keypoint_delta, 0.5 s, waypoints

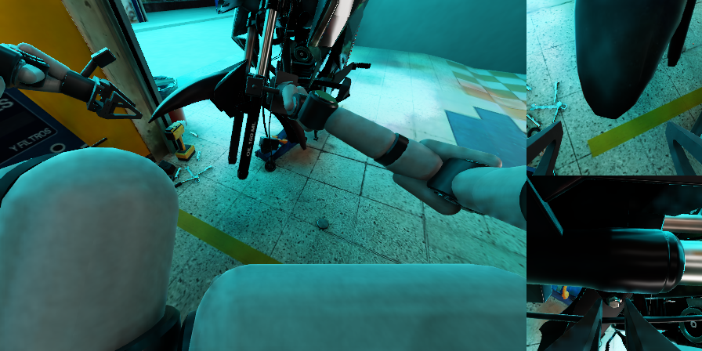R 24 233 576, -38 33 86, 17 -89 42, 18. L -368 239 482, 58 71 40, 62 -6 -78, 89. Base. Camera 819, 0 73 69, 100 0 0

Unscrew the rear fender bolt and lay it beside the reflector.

R498501503501497502499505498 L500500500503500496497500504 B500500500
